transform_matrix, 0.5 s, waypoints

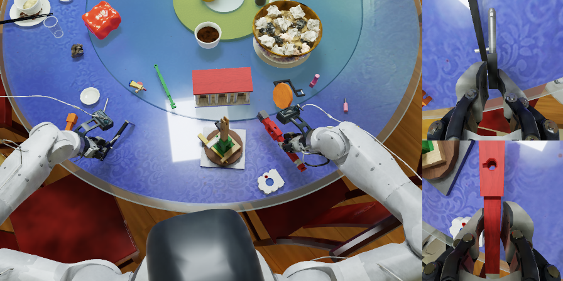R 449 -249 95, 29 45 -85, 51 -82 -26, 19. L 434 358 76, 27 -26 -93, -68 -73 1, 10. Camera 58 -22 1139, 36 1 -93, 1 -100 -1
right matrix: 0.810 0.512 0.285 0.449 0.358 -0.818 0.451 -0.249 0.464 -0.263 -0.846 0.095; gripper: 0.019
left matrix: 0.679 -0.683 0.270 0.434 -0.631 -0.731 -0.260 0.358 0.374 0.006 -0.927 0.076; gripper: 0.010

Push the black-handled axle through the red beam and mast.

right matrix: 0.931 0.365 -0.006 0.442 0.221 -0.550 0.805 -0.196 0.290 -0.751 -0.593 0.173; gripper: 0.000
left matrix: 0.635 -0.710 0.303 0.401 -0.635 -0.704 -0.319 0.161 0.440 0.010 -0.898 0.119; gripper: 0.000
